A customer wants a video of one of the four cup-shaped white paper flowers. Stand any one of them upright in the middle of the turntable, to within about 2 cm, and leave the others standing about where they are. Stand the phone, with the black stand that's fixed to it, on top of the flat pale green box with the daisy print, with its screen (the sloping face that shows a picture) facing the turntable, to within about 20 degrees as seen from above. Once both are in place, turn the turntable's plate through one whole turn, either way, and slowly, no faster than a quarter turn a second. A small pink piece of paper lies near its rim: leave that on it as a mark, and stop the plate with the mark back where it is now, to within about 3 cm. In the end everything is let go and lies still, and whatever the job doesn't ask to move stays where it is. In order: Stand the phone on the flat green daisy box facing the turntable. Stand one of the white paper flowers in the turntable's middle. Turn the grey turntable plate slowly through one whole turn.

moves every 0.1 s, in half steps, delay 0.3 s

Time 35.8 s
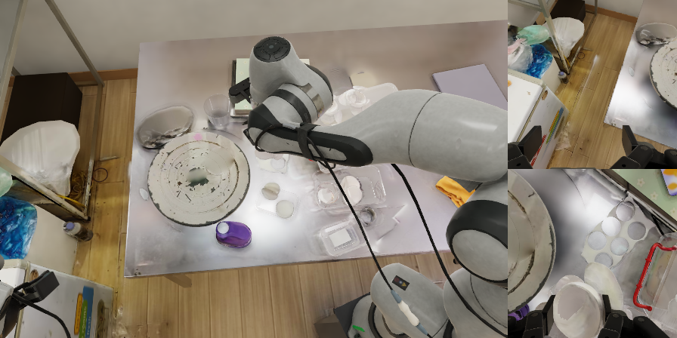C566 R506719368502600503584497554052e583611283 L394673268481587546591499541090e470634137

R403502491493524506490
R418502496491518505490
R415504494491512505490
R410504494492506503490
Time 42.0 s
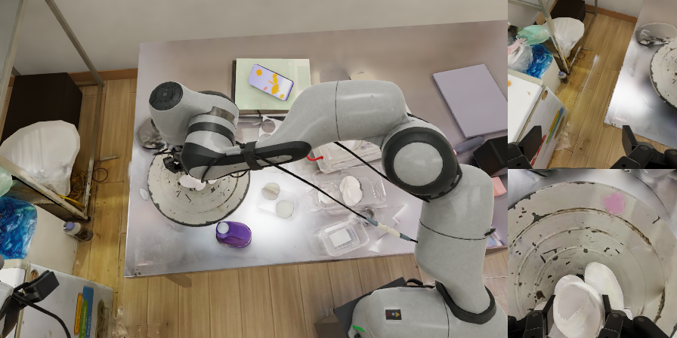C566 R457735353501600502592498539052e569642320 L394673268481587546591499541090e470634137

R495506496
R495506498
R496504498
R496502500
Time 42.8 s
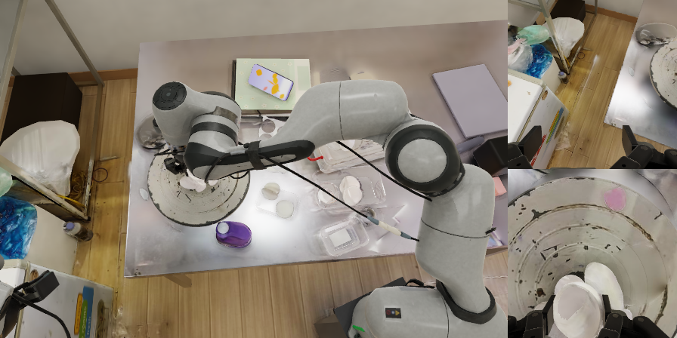C566 R457736353500600500592500538052e570643321 L394673268481587546591499541090e470634137

hold
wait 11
R502502501500500500530
R502502501500500500530
R502502501500500500530
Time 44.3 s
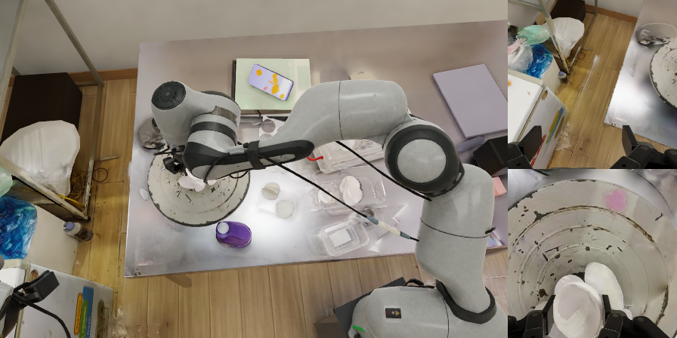C566 R456736352500600500592500538052e570643321 L394673268481587546591499541090e470634137

R502500501500500500521
R500500500500500500508
hold
hold
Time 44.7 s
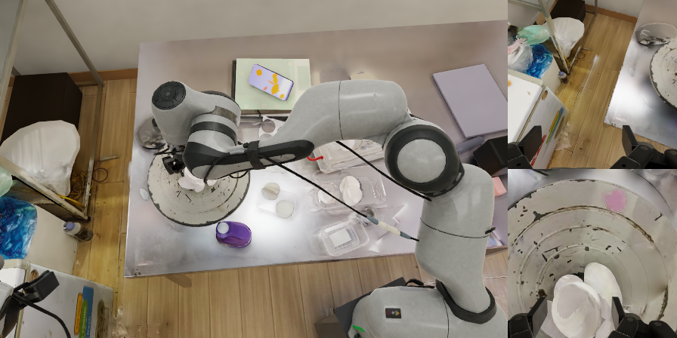C566 R457736353500600500592500538082e570643321 L394673268481587546591499541090e470634137

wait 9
R500472500
R500446500
R507418499
R515398496
R523402493e519468482
R551412495501496498500e547462480 L509510515498500499494
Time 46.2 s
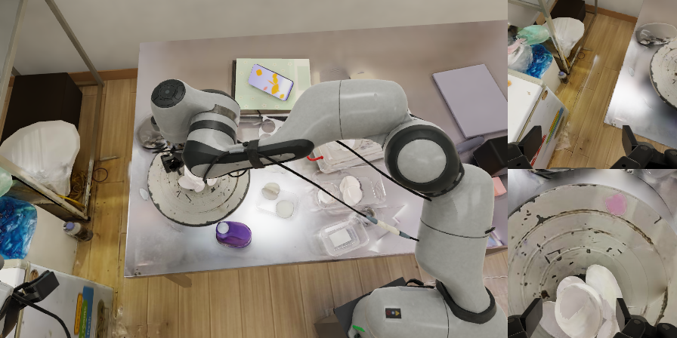C566 R455732354498600501593501538081e570643320 L394673268481587546591499541090e470634137

R572426496500496500500 L515522529497500497494
R586440495502496501500 L521530540495500496494
R604456493502496501500 L529544562494500493490
R613468488504496500500 L537556578493500490490
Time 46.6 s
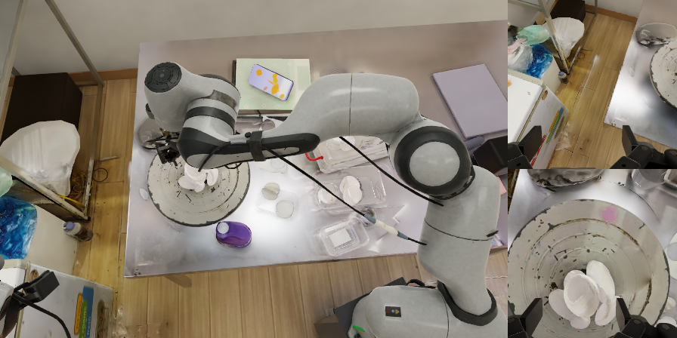C566 R457719355497600503593501537081e574639318 L394673269481587545591499540084e469633138

R618474483504496500500 L542564587493500490490
R589486479 L530552569493500492500
R585490477504496502500 L530552569493500492490
R585490477504496502500 L532550570493498490490
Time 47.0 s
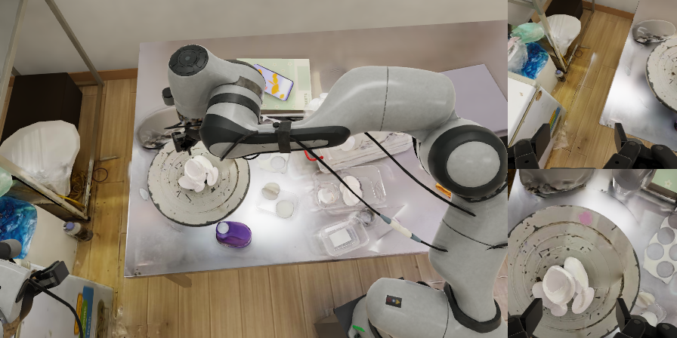C566 R470711358495600505593503537081e586635316 L398679276483588544592498540074e466628141

R593488479505496502500 L537550578494498489490
R580492479 L529538566495498491500
R583492481506496501504 L529540571495500491490
R587494483506496501500 L531544576493500490490
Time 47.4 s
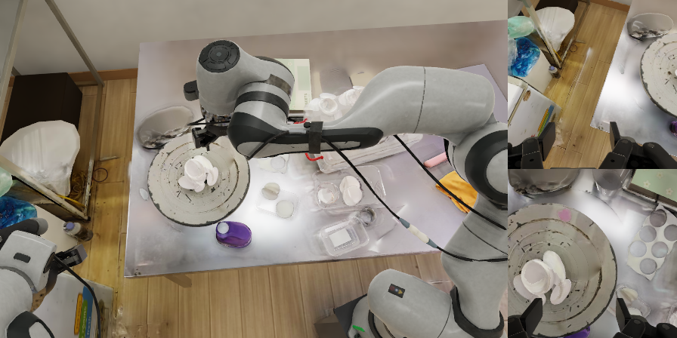C566 R479708359493600507593504537081e596633313 L402685284485590541592498539064e462622148

R593492483506496501500 L537550583493500490490
R574498483505496502500 L530540569493498490500
R575498484505494502500e575494451 L533544572493498490490
R578498483505494504500e580502451 L533546577493498490490
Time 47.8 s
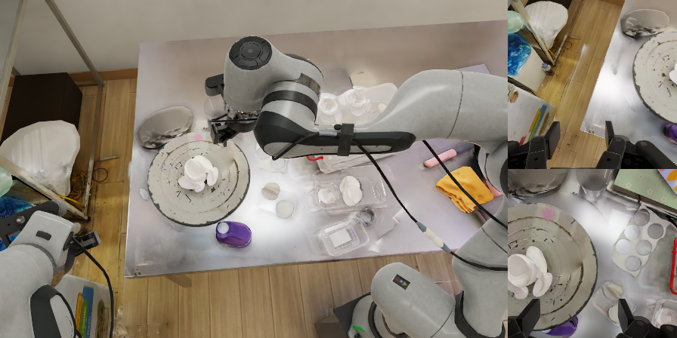C566 R493703360492599510593504536085e608631307 L407692293488591539592496538054e458615157

R587494483505494504500 L539552584493498490490
R569500479503494503500 L530542569495498491500
R572498478504494506500 L533546572493498490490
R574500477504492506500 L533548577493498490490
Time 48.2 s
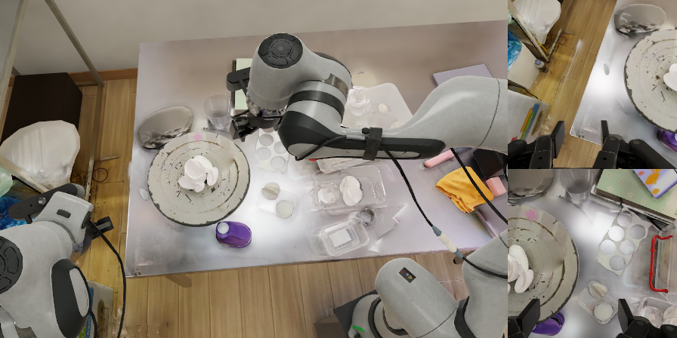C566 R504700362491599514593503535085e618630301 L412698302491593536592494538044e454610168

R584496479506492507500 L539552584493498490490
R569502479504492506500 L532542570495498491500
R574500477504492506500 L533548572493498490490
R579498477504492506500 L533550577493498490490
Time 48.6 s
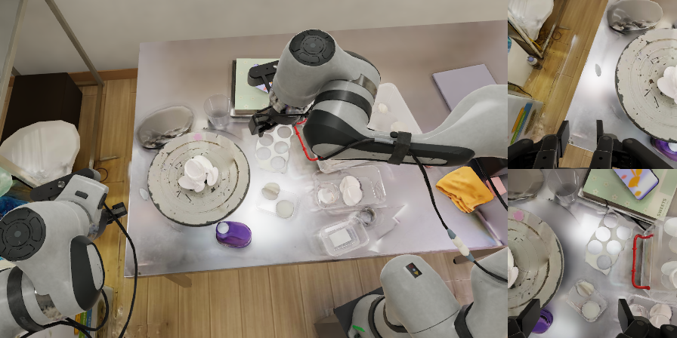C566 R513697364489598517594504535085e626630295 L415703309493594533592493538034e451607178

R588496476505492504500e580542440 L539554584493498490490
R571500475504494502500e563534448 L532544570495498491500
R573502474504494502505 L535548573495498491490
R572502473504494500505 L534552575494498489490
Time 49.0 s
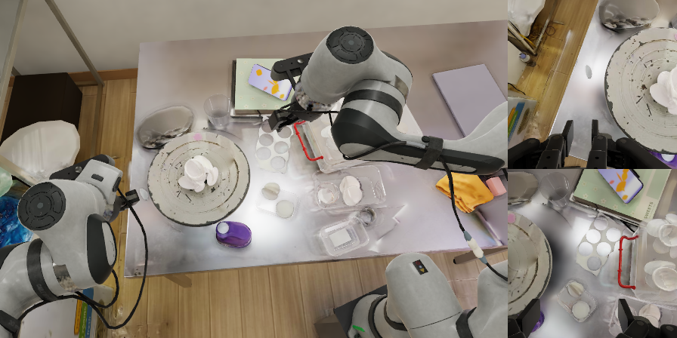C566 R525693365485597519593507536085e636634288 L420710319496595530592492538024e447605191

R578500474504492500500 L538556581494498489490
R561504473504492500500 L531546567495498491500
R554506472504492500500 L531556567495498491493
R547510473504492500500 L530562564495498491493
